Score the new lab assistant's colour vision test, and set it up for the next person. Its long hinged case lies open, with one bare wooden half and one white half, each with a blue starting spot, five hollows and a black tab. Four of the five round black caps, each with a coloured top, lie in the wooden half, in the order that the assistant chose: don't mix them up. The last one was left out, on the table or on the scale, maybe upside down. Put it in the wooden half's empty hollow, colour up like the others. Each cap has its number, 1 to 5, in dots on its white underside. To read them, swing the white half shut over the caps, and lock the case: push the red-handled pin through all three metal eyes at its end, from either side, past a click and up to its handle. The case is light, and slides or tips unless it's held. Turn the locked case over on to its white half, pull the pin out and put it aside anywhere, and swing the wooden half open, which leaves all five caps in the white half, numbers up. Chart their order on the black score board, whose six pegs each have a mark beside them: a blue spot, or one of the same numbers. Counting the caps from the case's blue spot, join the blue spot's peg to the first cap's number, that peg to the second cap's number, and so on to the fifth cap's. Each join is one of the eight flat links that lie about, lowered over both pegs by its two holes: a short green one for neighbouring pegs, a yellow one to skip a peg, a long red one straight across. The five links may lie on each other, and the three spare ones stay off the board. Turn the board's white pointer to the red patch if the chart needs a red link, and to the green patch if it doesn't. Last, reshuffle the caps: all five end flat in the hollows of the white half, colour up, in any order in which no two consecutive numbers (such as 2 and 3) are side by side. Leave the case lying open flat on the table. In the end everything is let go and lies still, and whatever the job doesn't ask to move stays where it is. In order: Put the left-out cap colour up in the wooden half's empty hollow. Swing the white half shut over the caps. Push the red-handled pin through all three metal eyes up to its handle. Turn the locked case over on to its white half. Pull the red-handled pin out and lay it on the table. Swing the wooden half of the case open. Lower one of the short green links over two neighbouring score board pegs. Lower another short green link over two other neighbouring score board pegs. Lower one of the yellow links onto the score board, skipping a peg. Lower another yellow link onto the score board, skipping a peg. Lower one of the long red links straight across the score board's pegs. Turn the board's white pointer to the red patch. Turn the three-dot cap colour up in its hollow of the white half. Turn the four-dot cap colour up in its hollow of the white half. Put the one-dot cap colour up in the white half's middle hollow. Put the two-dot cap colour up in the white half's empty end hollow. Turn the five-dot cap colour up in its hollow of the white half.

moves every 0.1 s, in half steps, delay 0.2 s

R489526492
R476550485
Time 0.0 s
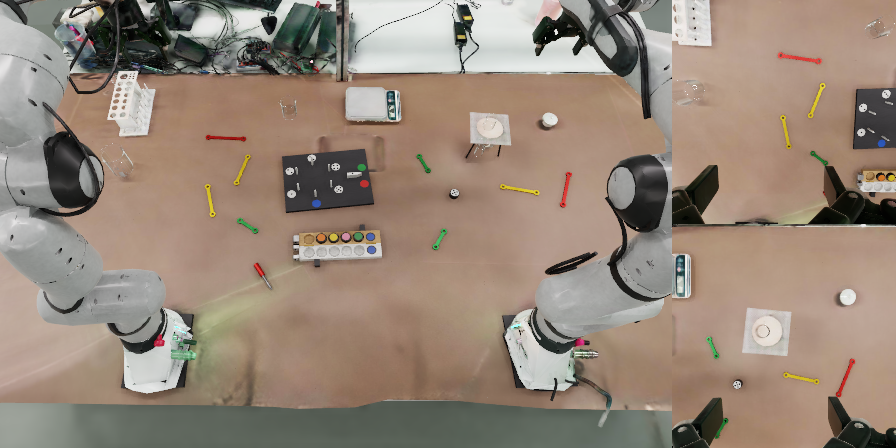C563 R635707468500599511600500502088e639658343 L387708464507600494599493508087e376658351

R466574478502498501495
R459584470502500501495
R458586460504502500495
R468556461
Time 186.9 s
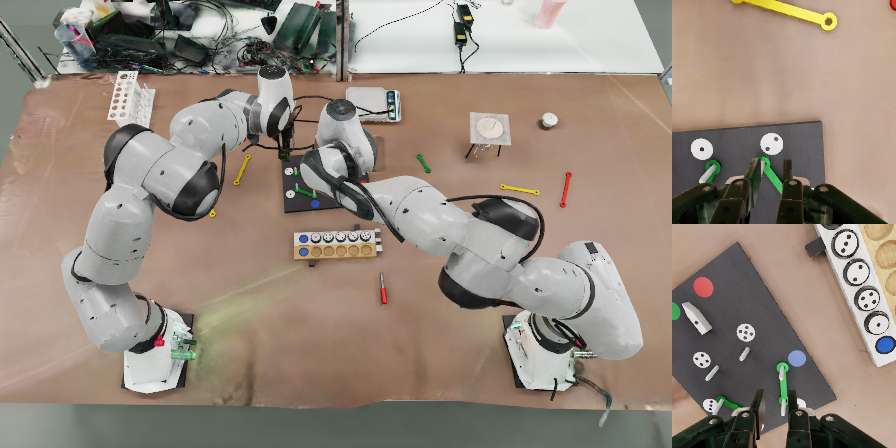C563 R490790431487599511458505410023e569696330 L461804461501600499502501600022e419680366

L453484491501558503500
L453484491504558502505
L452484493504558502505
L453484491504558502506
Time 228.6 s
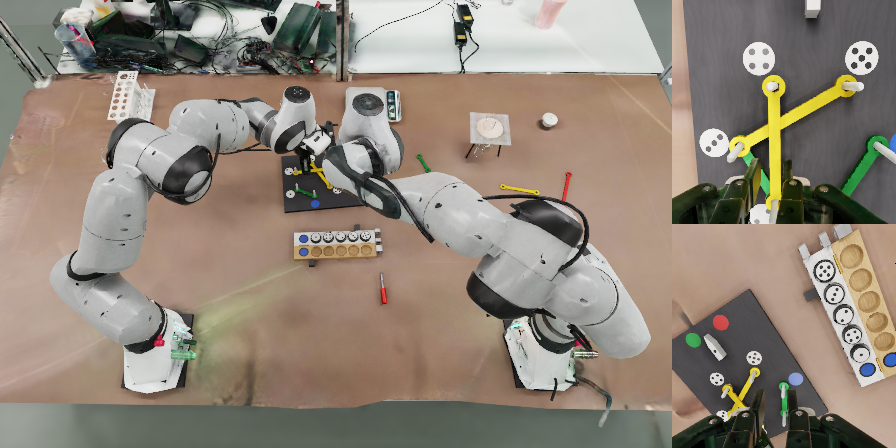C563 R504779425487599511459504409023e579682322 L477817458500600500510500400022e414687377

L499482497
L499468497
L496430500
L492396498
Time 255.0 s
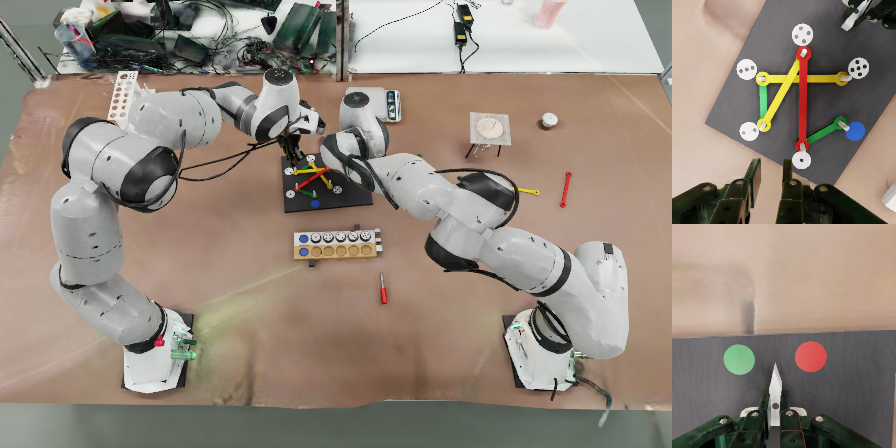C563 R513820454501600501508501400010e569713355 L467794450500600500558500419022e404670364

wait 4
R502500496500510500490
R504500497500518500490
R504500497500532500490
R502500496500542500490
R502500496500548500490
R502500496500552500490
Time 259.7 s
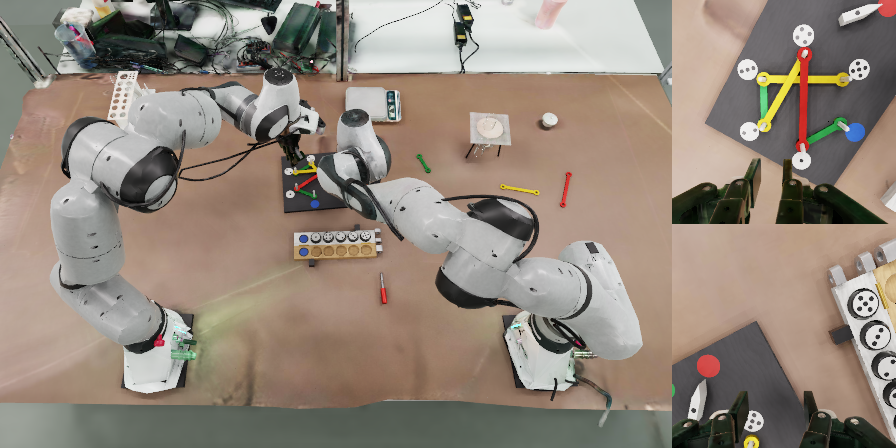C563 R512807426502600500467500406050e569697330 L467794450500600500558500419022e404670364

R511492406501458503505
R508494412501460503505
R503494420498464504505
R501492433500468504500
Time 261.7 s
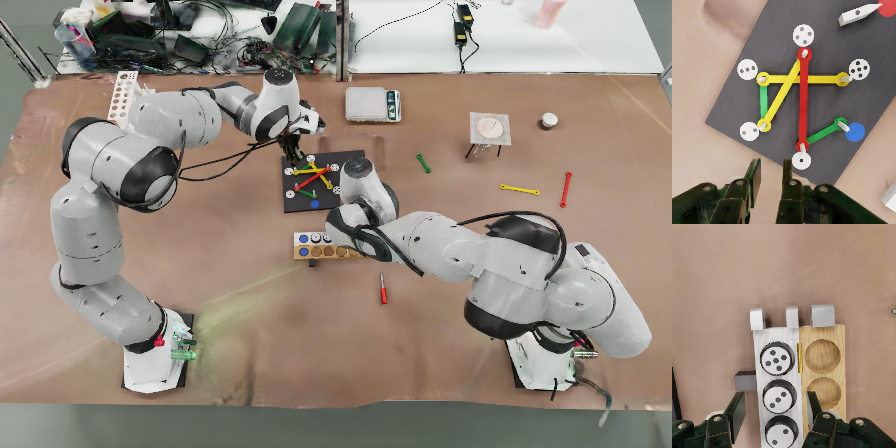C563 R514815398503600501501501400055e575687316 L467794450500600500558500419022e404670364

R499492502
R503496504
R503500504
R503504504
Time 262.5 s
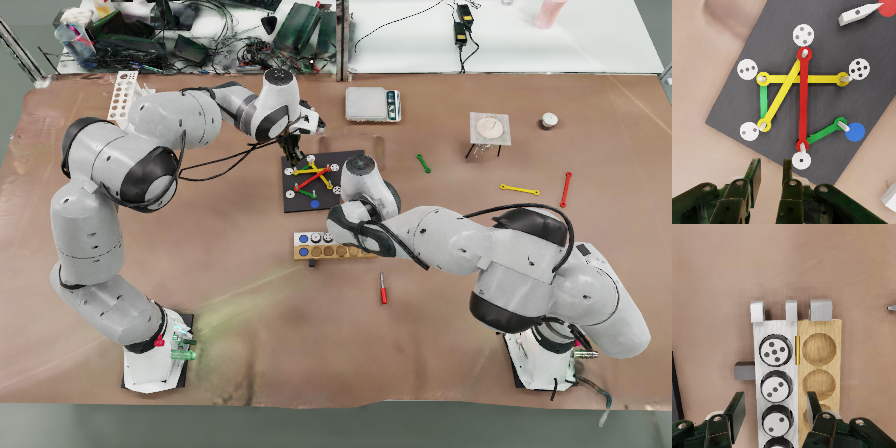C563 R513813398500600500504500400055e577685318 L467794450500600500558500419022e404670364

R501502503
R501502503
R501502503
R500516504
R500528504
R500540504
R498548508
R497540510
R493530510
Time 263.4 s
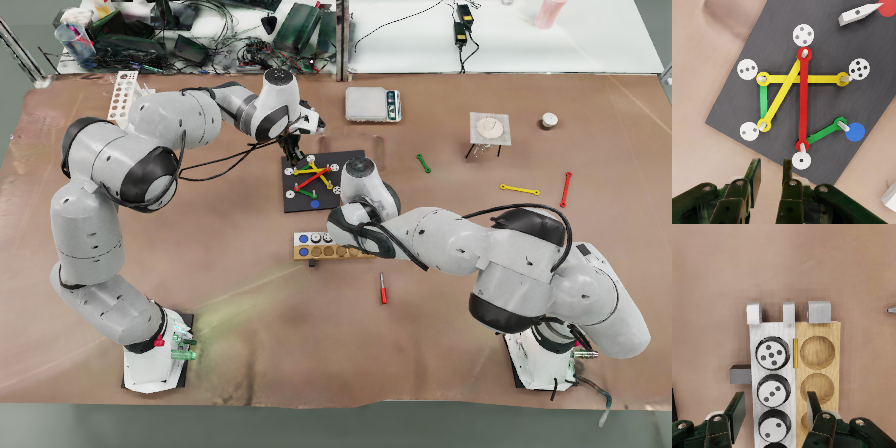C563 R514815397501600500504500400055e577685318 L467794450500600500558500419022e404670364

R489518508
R486512506
R486510506
R486512506
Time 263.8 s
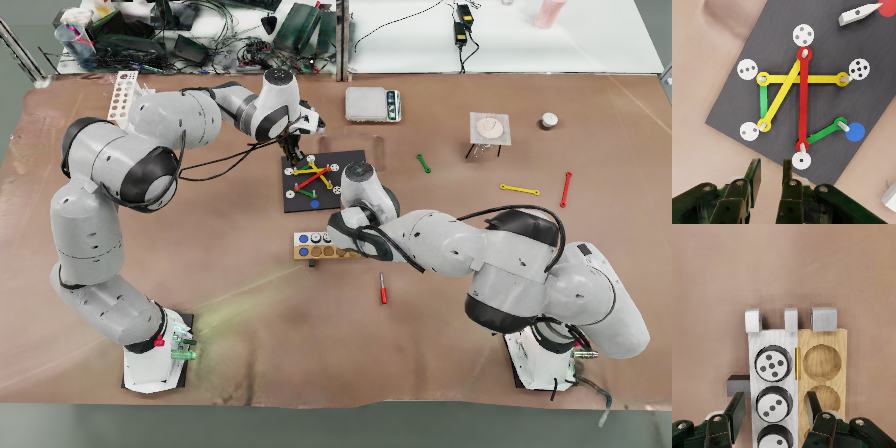C563 R515818398503600501504501400055e575687318 L467794450500600500558500419022e404670364

R487512507
R490510506
R492508507
R494504503
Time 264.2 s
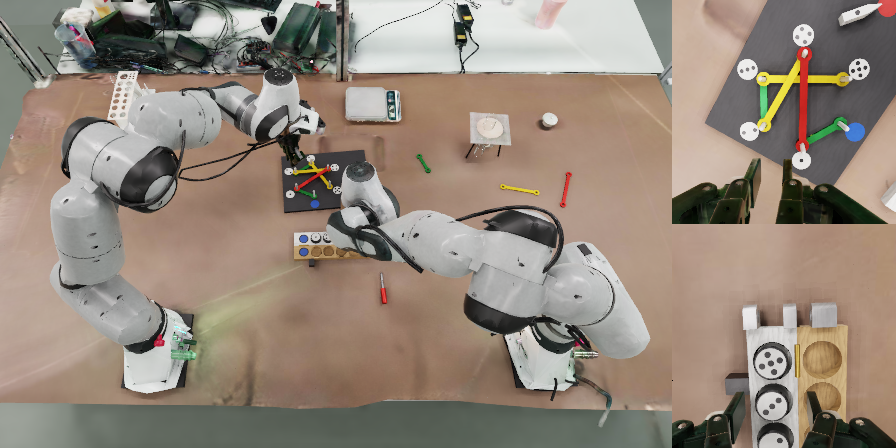C563 R514819398501600500503500400055e575687318 L467794450500600500558500419022e404670364

R496502503
hold
R501498498499498502460
R502498496499500502460
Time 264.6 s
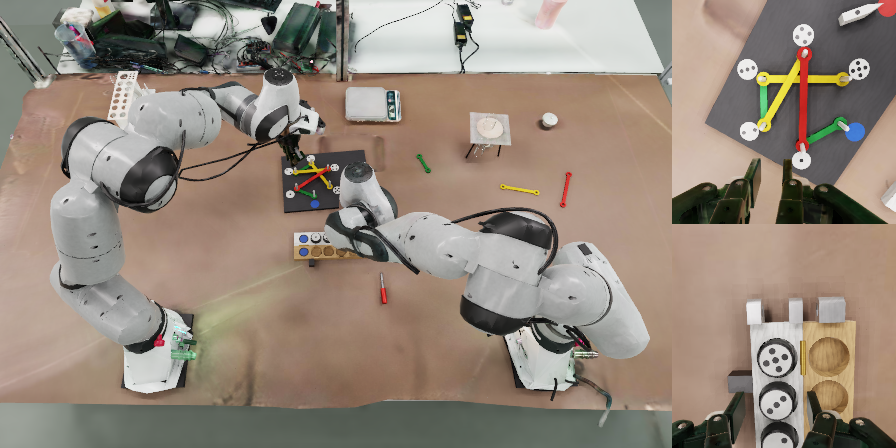C563 R513820399501600501503501400055e573689318 L467794450500600500558500419022e404670364

R502498496500500500460
R502498496500500500461
R504500497500500500471
R504500497500500500471
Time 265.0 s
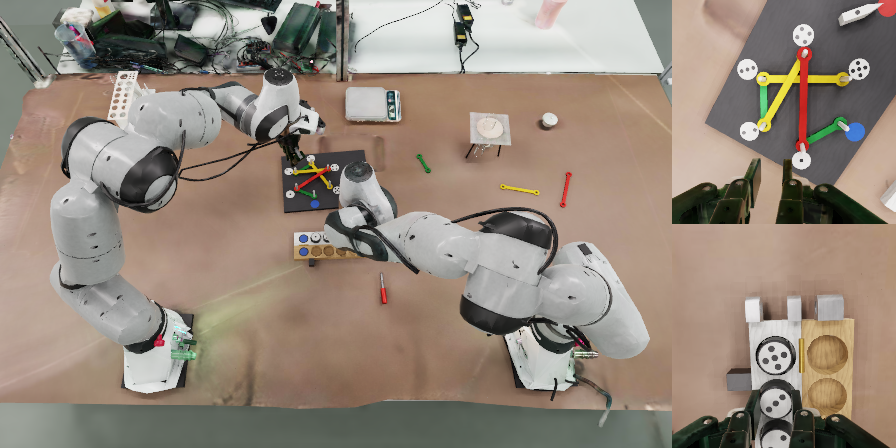C563 R512820399501600501504501400029e573689318 L467794450500600500558500419022e404670364

R505500498500500500471
R505500498
R505500498
R505500498
R505500498
R505484498 L501498489492502498500
R505470498 L503496481482506495500
R500442496503496495490 L506492467469510491505
R496412491506492492490 L508486463458516485505
R494418486506494492490 L509486478467514485500
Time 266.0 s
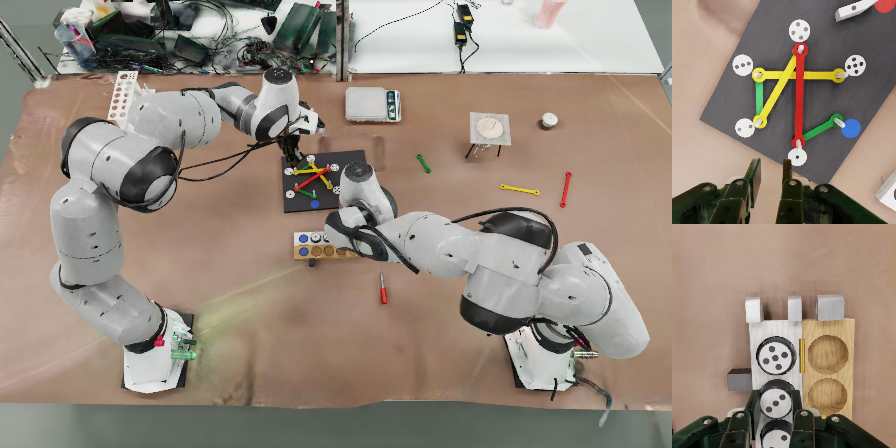C563 R513820399501600501504501400029e574689318 L467794448500600496558496419022e404670364

R486430475512490486490 L514488482465514484500
R482448470516484477490 L519494476459516483500
R476458467526478468490 L524498467451518481505
R467462472531476467490 L526500471448520479505
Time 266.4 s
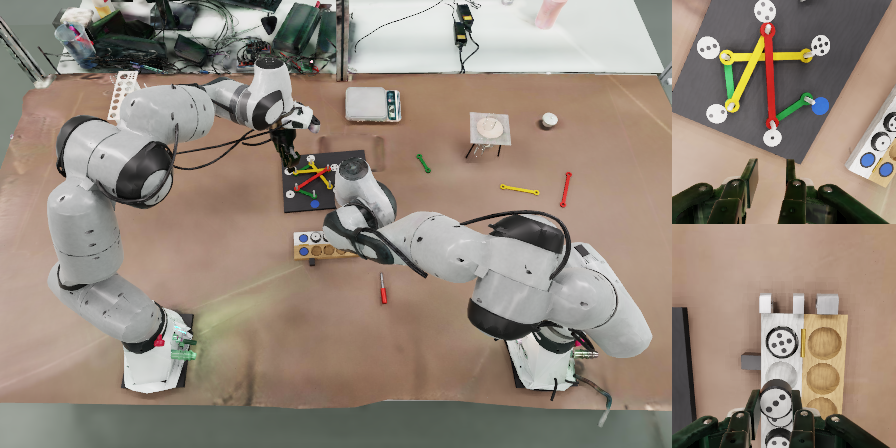C563 R511811399503600507511507401029e576686314 L465791441505597478553479418027e402670366

R463462481536476465490 L527502474448518478508
R462466491540474462490 L526502475447518477500
R462468498543474461490 L526502475447518477506
R461466502544474462490 L526500475447518477500
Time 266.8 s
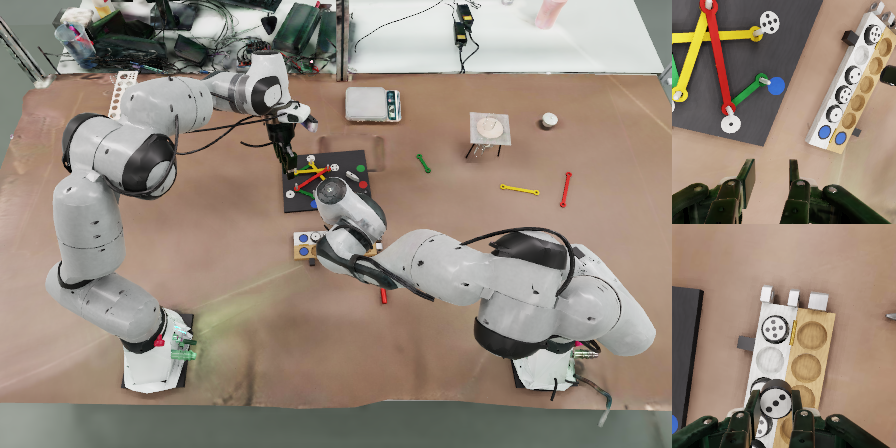C563 R507806393514597520528515405029e576688307 L466788433509588454544455423033e401675372

R458464503546476463490 L526498475448518475506
R459460501546476463490 L526498475448516475500
R457456500546474463490e478576443 L525498477446516474506
R457454500548474464490 L524496476446516474500
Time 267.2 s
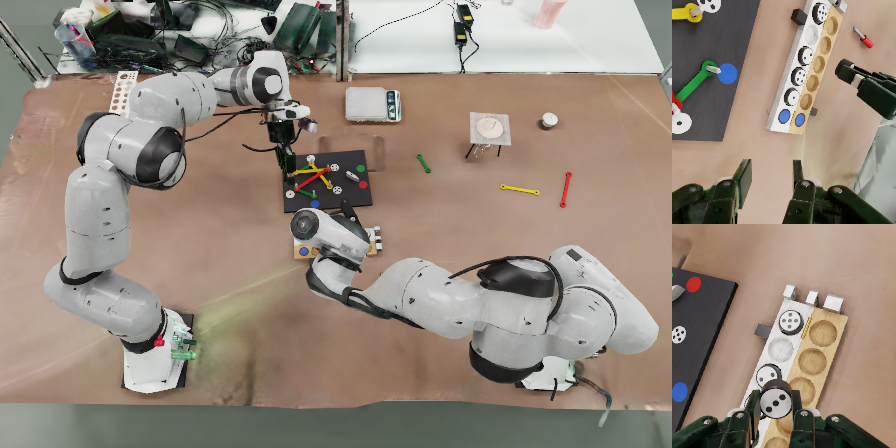C563 R501804390523589538546524415029e574695298 L467786426511572432534433434039e402683381

R456452497547474466490 L523496478446516474506
R456450497549474467490 L520498479446514474500
R456448497549474467490 L520498479446514474506
R455446495551474468490 L517498480446514474500
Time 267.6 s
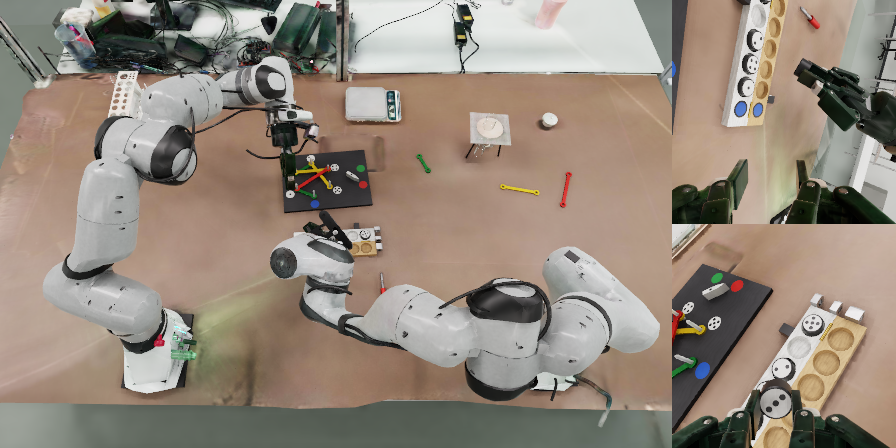C563 R496801387529577556564528428029e572703292 L468784418510551414523415452045e403695390

R454444494551472468490 L516496479446512474506
R453442491551470468490 L513496480447512472500
R455442492549470467490 L512498464450510474505
R455442490548472469490 L510500446456508477500
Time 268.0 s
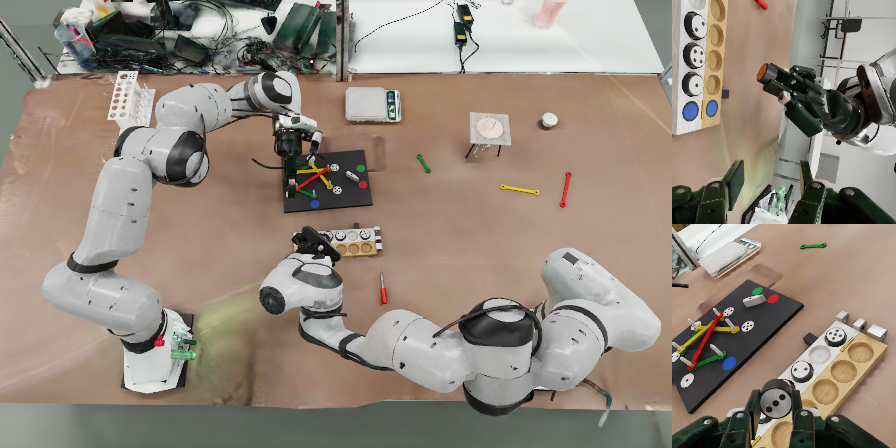C563 R490798385529562573578529444029e571711286 L470782411505525403513404475051e405710396

R463444494540478476490 L509502453465504480500
R462442491541478474490 L506498445476502485500
R458438489542474472490 L503494434486500488500
R454434485545472469490 L499494450491498491500
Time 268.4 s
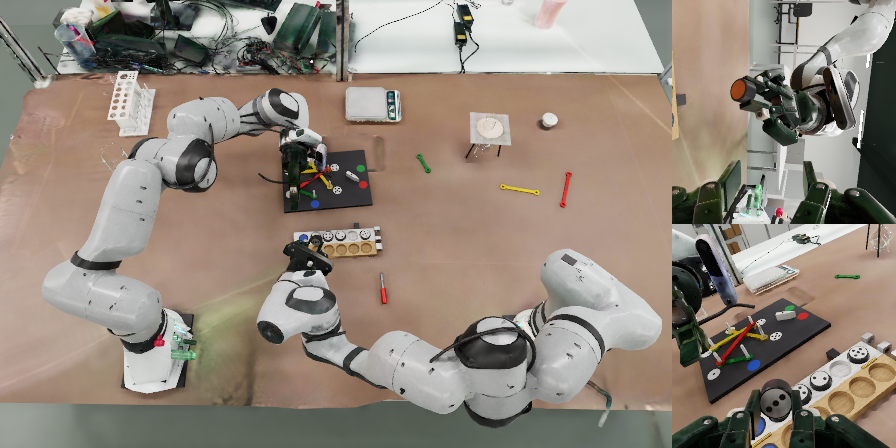C563 R485795383524546585588526461029e571719281 L471782403501505400505400495055e407720398

R451434481548468469490 L499492468497496494500
R448436478550466470490 L498492486498494495500
R445436476550466470490 L499494497499492493500
R442436481549464471490 L499498502499492493500
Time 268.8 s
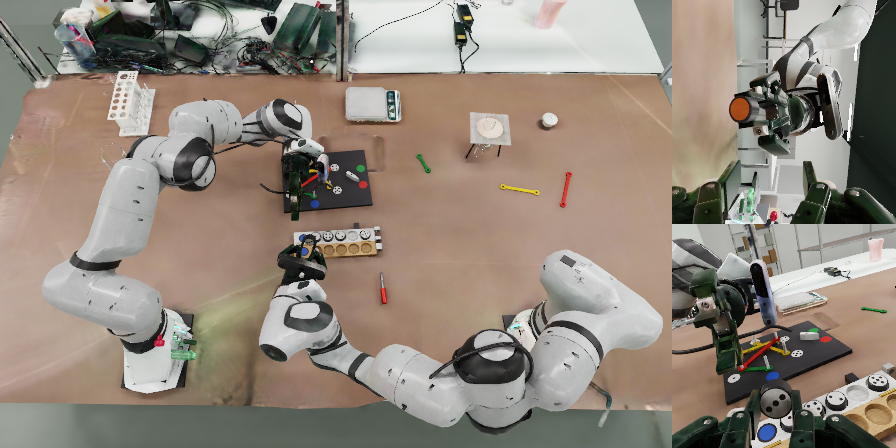C563 R481792382518530594596516477029e572725277 L471782396498501400503400499055e407718398

R441434487549464471490 L501502503499492493500
R451440504540472480490e508538484 L499502502498494495500
R468448515531480489490e503520495
R479454518521488495490
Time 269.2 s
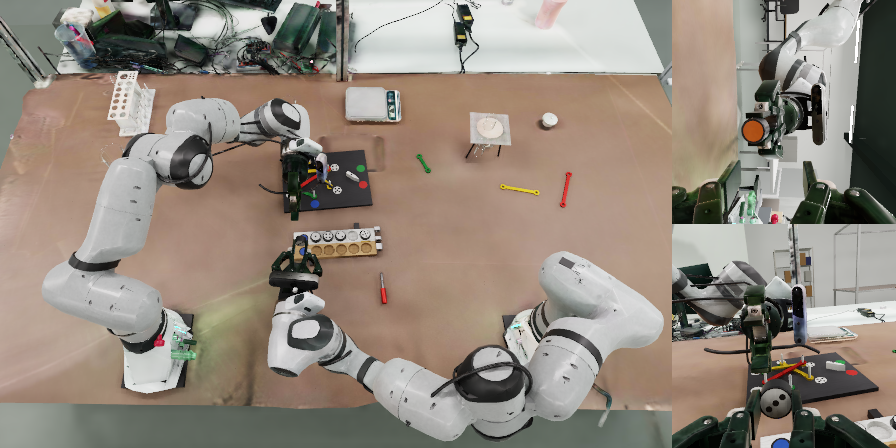C563 R475788380505512599600504495029e574732273 L471781396501501400501400499055e406715397

R485458519515492501490 L504498500
R486462518512494502490 L504498500
R486464518512494504490
R487464516512494504490
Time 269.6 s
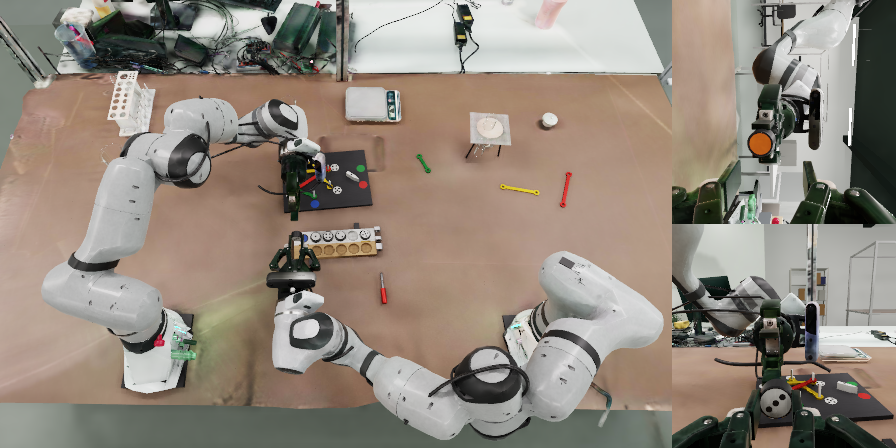C563 R473787383500505600600498500029e574734274 L471781396502500400500400500055e405715398

R486464513513494505490
R487462507513494505490e499494502
R487464502513494505490e500494500
R488466498511494506490
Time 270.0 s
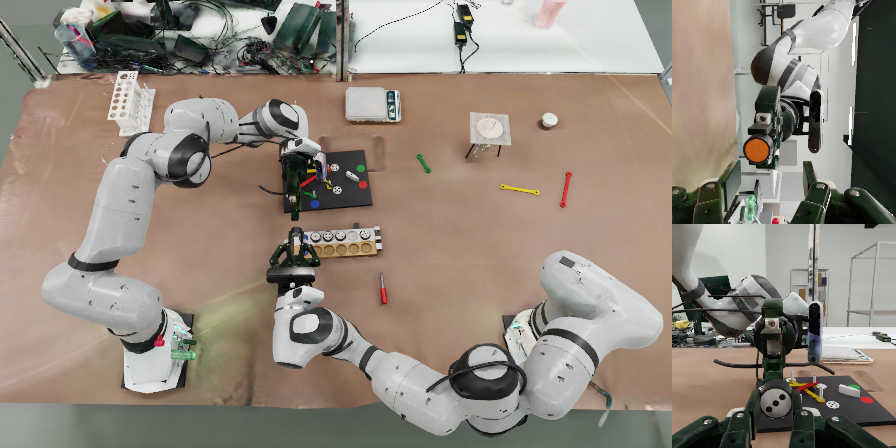C563 R472786386500504600600497500029e573734275 L471781395502500400500400500055e405715398

R489472494507496508490
R490472493507496508490
R490472493507496508490
R492476494505498507490
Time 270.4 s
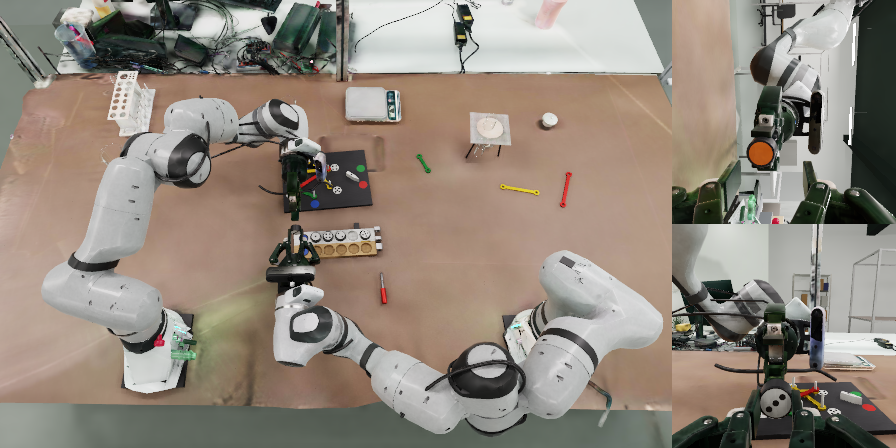C563 R472785387499502600600496501029e573734275 L471781395502500400500400500055e405715398

R495480493502498505490
R497484494
R498488495
R502494496
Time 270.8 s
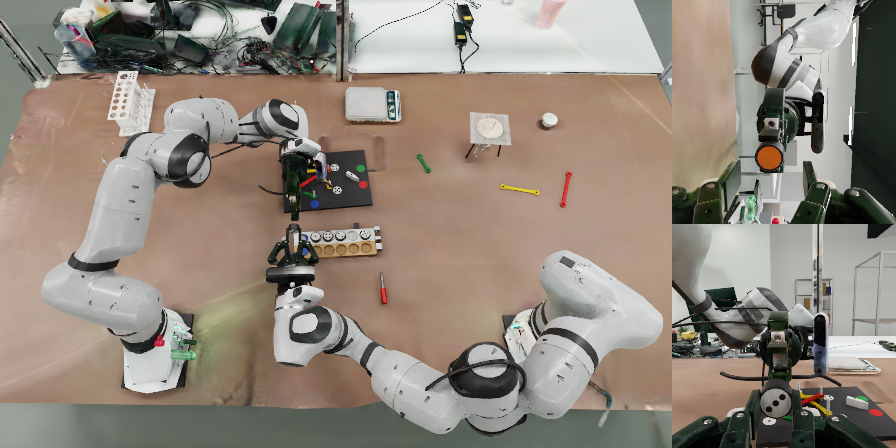C563 R471783386497500600600499503029e573733275 L471781395502500400500400500055e405715398

R505498498
R506502501
R506502501
R506502501
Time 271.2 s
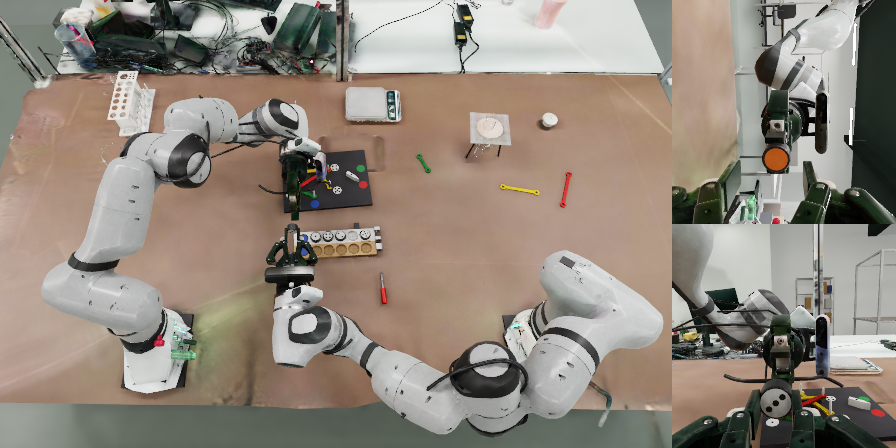C563 R470782386497500600600500503029e573732275 L471781396502500400500400500055e405715398

R504502500
hold
hold
hold
hold
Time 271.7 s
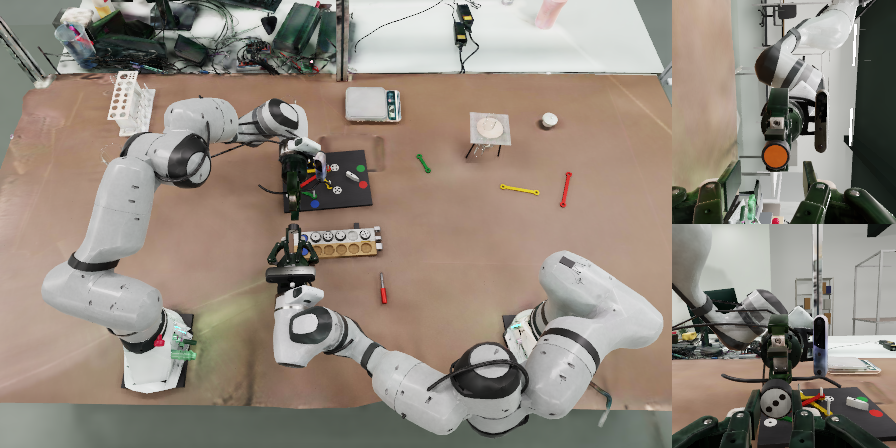C563 R471782386497500600600499503029e573732275 L471781396502500400500400500055e405715398

hold
L501502489
L499500479
L499498472
L498496465
L497496462
L498492461
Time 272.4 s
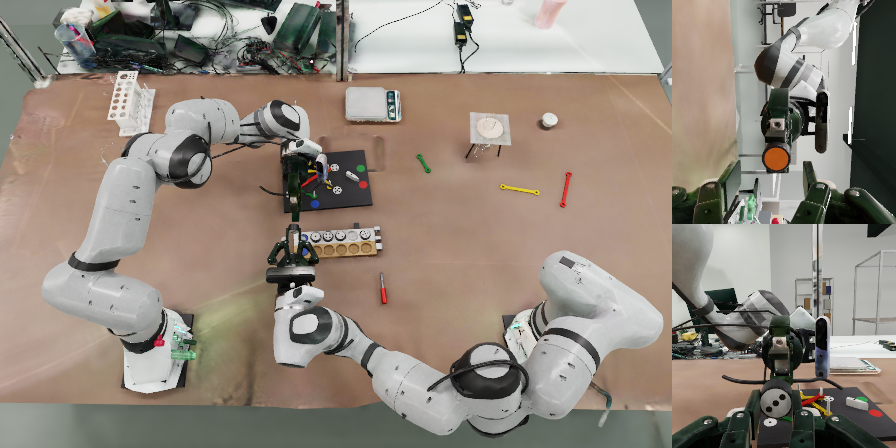C563 R471782386497500600600499503029e573732275 L472781394501500400500400500055e405715397

L496488460
L496486460
L495486466
Re496492507 L496486473
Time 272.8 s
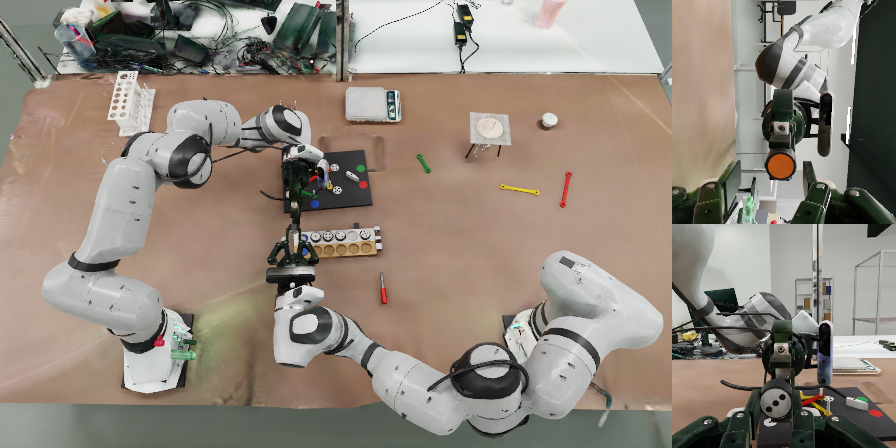C563 R471782386497500600600499503029e573732275 L472782391500499400502400501055e406714397

Re496492507 L496486478
L496488482
L496488482
L496488482
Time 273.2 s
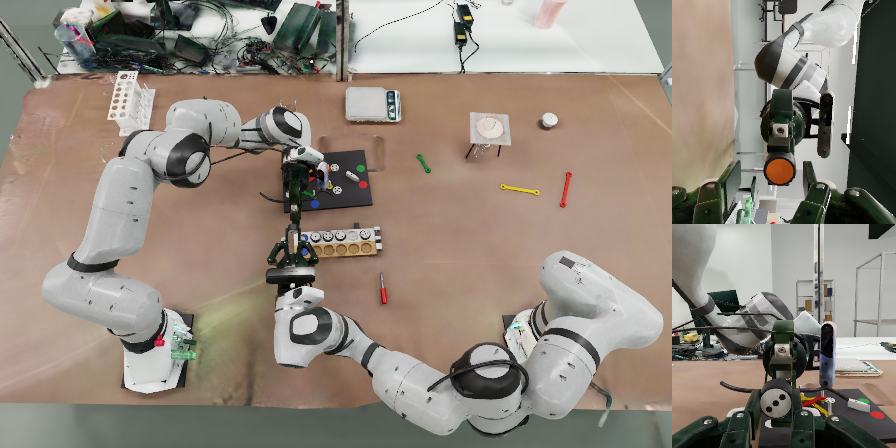C563 R471782385496499600600499504029e573732275 L472782389500500400502400500055e406711396

L496488482
L495488484
L494494486
L497498489
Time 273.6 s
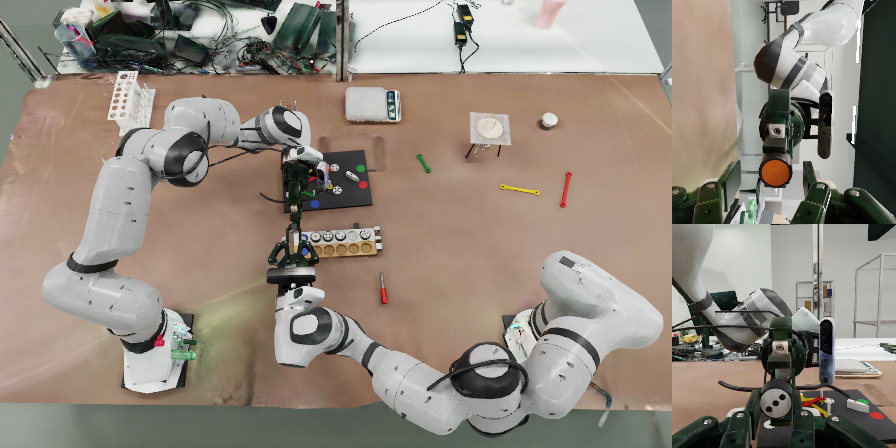C563 R471782386497498600600499503029e573732275 L472781388501502400500400498055e405709395

L500502496
L503502499
L504502502497500501460
L505502503498500499460
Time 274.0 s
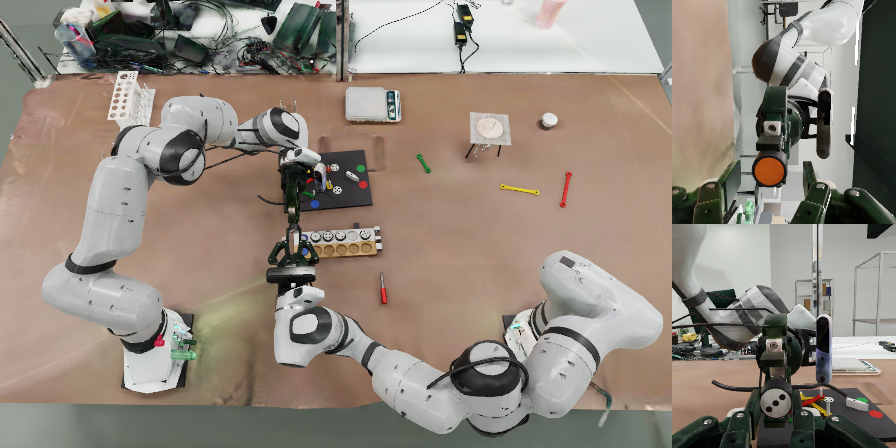C563 R471782386497499600600499503029e573731275 L471780386501501400500400499055e404706395

L505502503500500500460
L505502503500500500461
L503502504499502502470
L503502504499502502470
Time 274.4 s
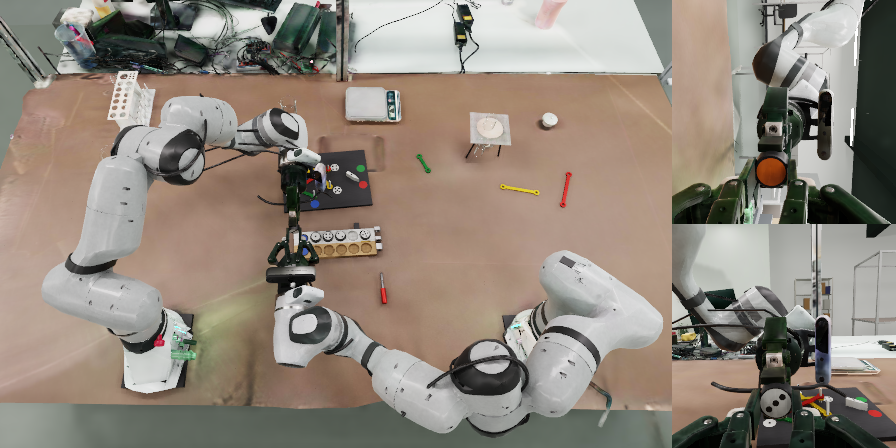C563 R471782386498500600600500502029e573730275 L471780386502501400500400499029e404706395

L503502504499502502470
L503500504
L503500504
hold
hold
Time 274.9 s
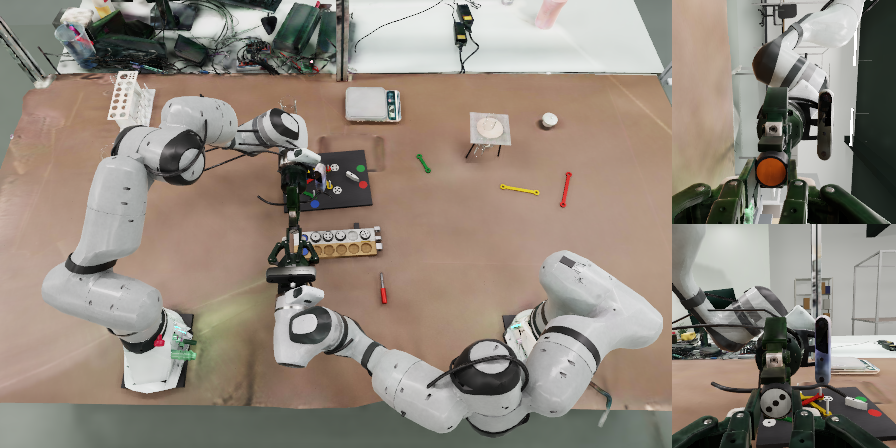C563 R471782386498500600600499502029e573730275 L471781386502501400500400499029e404707395

R496500498502500501527
R495500497502500501527
R495500497502498501527
R496500498503500499521
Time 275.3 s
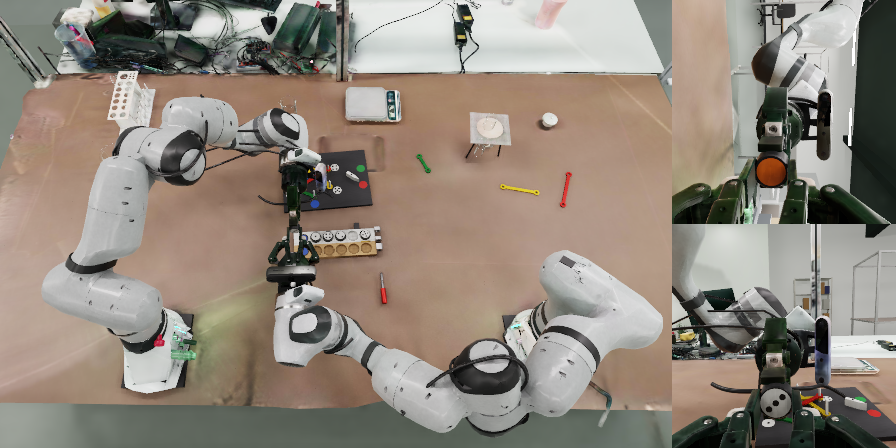C563 R471782386498500600600499502032e573730276 L472781387502500400500400500029e404707395

R503500504503500499508 L496502498
R506500505 L494504499
R506500505 L492504498
R504500505 L491504500
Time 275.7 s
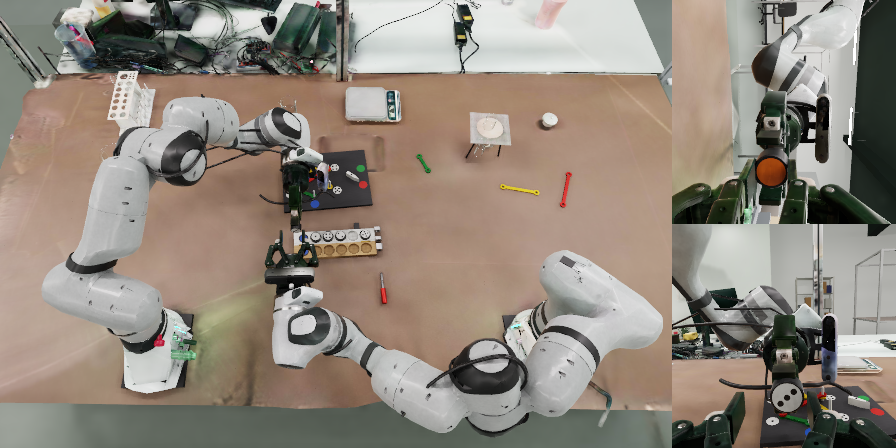C563 R470782385497500600600500503056e573731276 L473780387501500400501400500029e405708395

R504498502 L493504501
R504496502 L494504499
R502494501 L495502497
R503494499 L496502498
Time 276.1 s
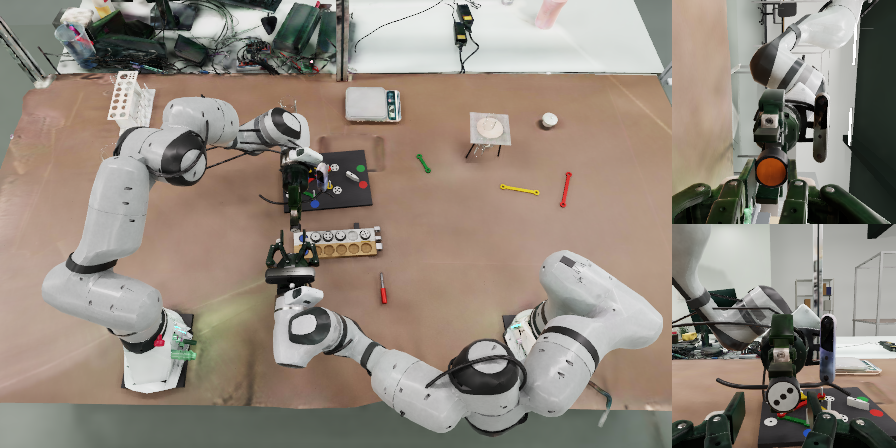C563 R471783386497499600600499503056e572731276 L472780387501500400501400500029e405708395

R503496468 L496500512
R504498437 L498500526
R504500437e516486479 L497500528
R506502449e512486486 L513512536515500497490
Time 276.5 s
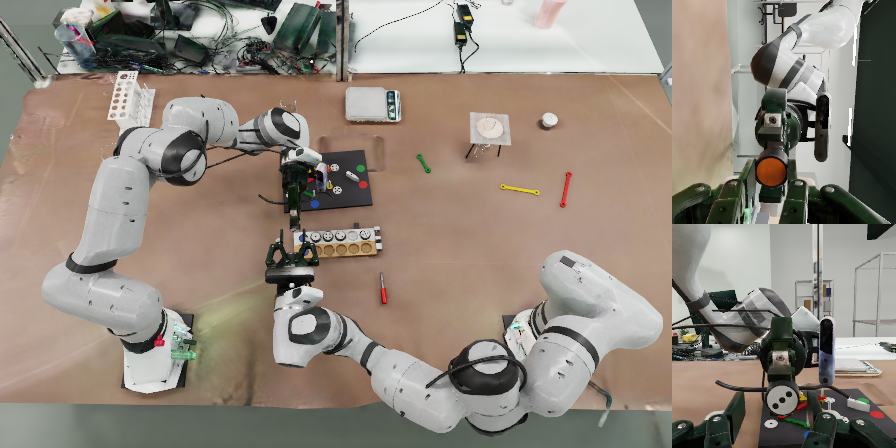C563 R470782385497499600600499503056e573731275 L472780387501500400501400500029e405708395

R508506472 L528522537530500500490
R506506492 L541532530543500500490
R505504498495502502500 L550536521554502501490
R505504498495502502500 L551532511560504502490
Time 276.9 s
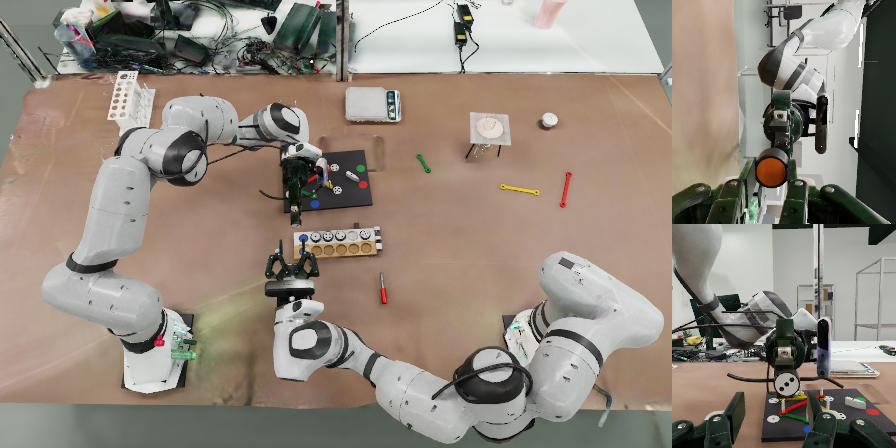C563 R470782378496497600600499504056e575732273 L473782391503505400500400495029e405708395

R505504498495502502500 L548528507562504503490
R505504498495502502500 L542526502563502504490
R503502499 L536526501563502504490
L530528500561502505490
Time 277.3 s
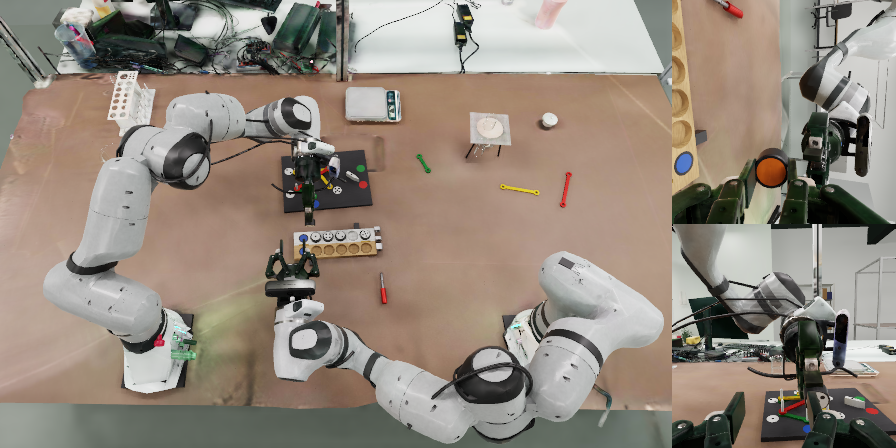C563 R471782378497497600600499503056e575731273 L483788394503531405500405469029e409702391

L527528500561500505490
L528530503561500505490
L528530503560498506490
L527528505560498506490
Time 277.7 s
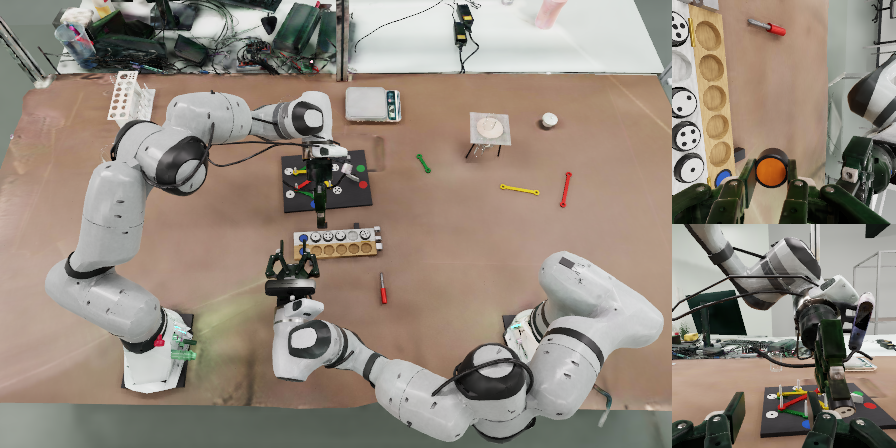C563 R471782378497500600600500503056e574729273 L491792394503557418500418443029e412692383

L529526506560498506490
L529524506561498505490
L529524509561498505490
L529522509561498505490
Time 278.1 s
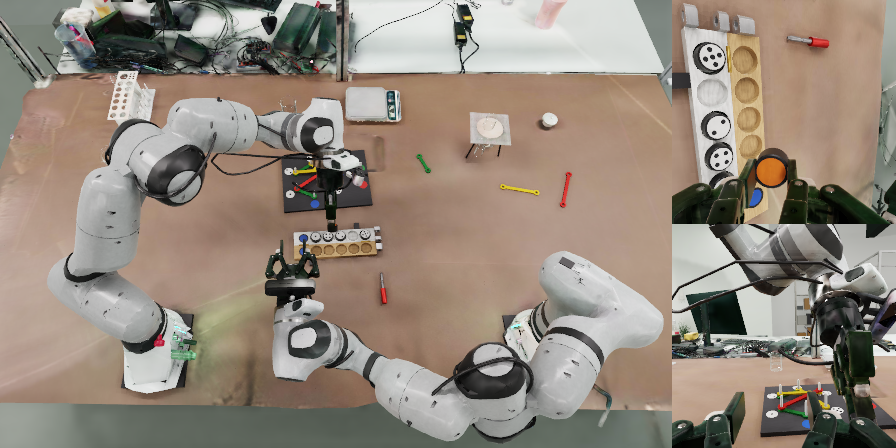C563 R471782378497500600600500503056e574729273 L498798395502577436501436423029e414684374

L529520509561498505490
L531520509559498504490
L533518510560498502490
L532520512558498501490
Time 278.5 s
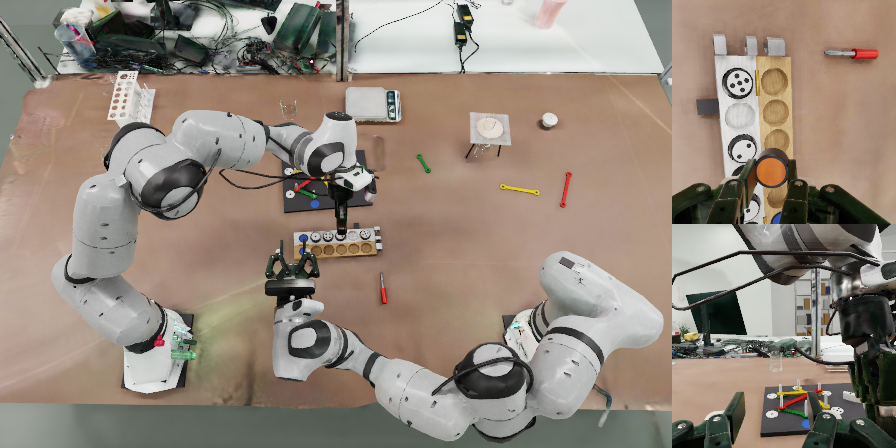C563 R471782378497500600600500503056e574729273 L505803395501592461502461408029e417679366

L530520511554498501490
L522514509543498500490
L513512509530498500490
L505512512519498499490
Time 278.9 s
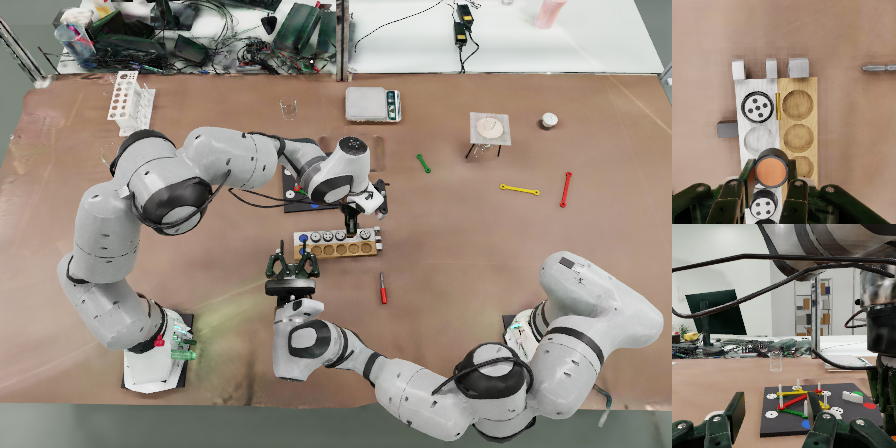C563 R471782378497500600600500503056e574729273 L511808396499599487502487401029e421677359

L500514513513498498490
L499516515511498497490
L502518513510498498490
L507520508510498498490
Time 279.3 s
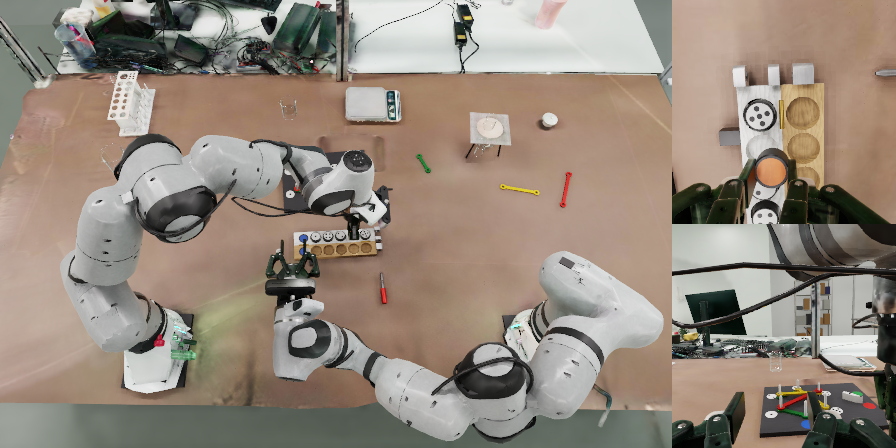C563 R471782378498500600600500502056e574729273 L512811396499600495502495400029e423677356

L511520506510498498490
L511518506510498498490
L511512506508498497490
L508506506506498497490
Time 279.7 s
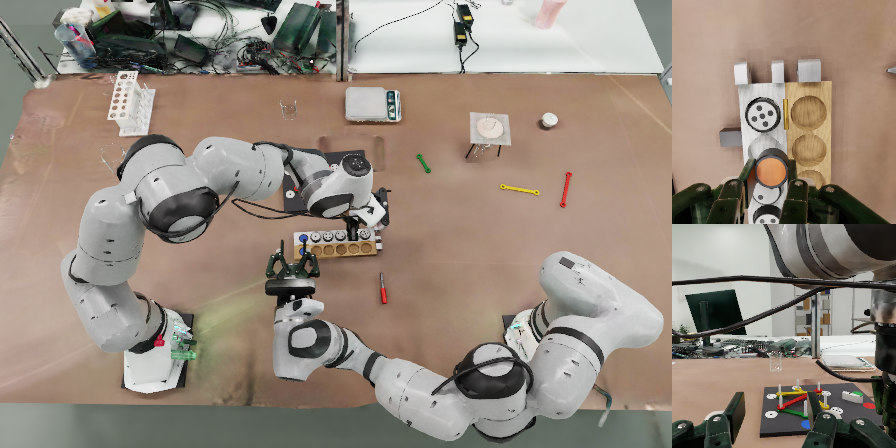C563 R471782378498500600600500502056e574729273 L512814397499600497502497400029e424678356

L507500508506498497490
L507498508506498497490
L507498508506498497490
L506498505505498498490
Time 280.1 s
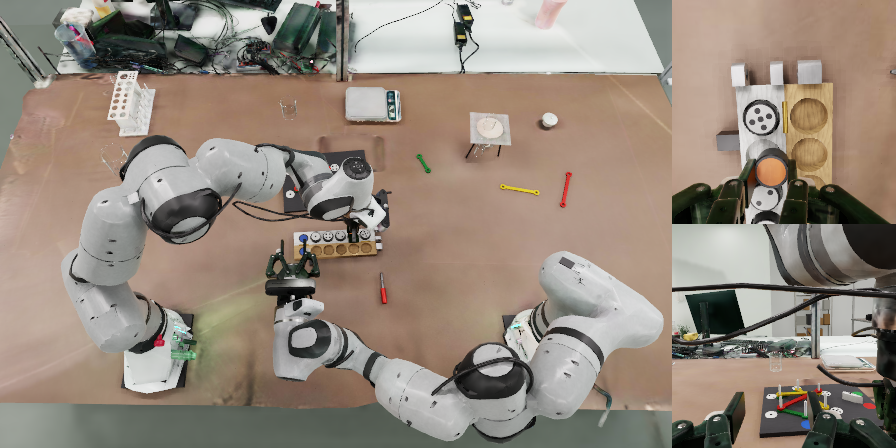C563 R471782378498499600600500502056e574729273 L512815397499600498503498400029e425679356

L504498505
hold
hold
hold
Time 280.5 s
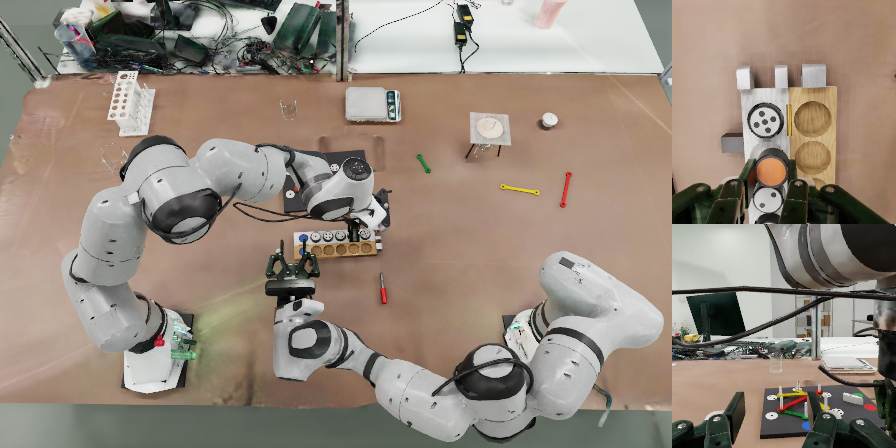C563 R471782378497499600600500503056e575730273 L513815397499600499503499400029e425679356

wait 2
L499502506500498500490
L499504511500494500490
L502504510
L503502508
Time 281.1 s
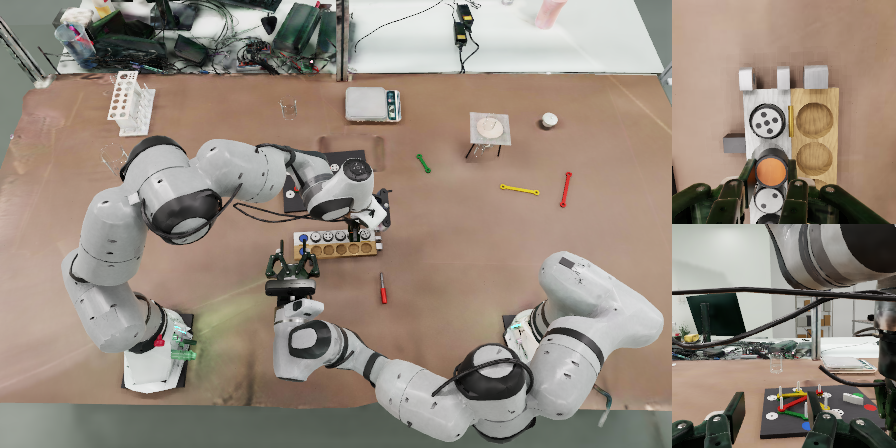C563 R471782378497499600600500503056e575730273 L513815398500600500504500400029e425679356

L505502503
L506502501
L506502501
L506508501
